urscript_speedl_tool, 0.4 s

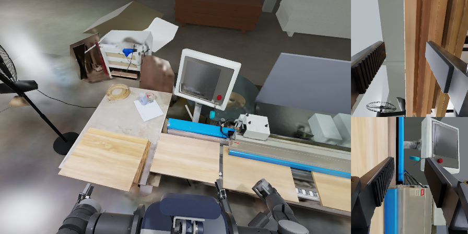R 304 1132 368, -16 -1 99, 0 -100 -1, 39. L -531 1166 348, 20 -1 98, 0 100 1, 51. Camera 1288, 2 78 63, 100 -2 0

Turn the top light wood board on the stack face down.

speedl(in_tool([0.000, 0.000, 0.000, 0.00, 0.00, 0.00]), a=5) # right
rq_move(116) # right
speedl(in_tool([0.009, -0.082, -0.060, 0.00, 0.00, 0.00]), a=5) # left
rq_move(76) # left
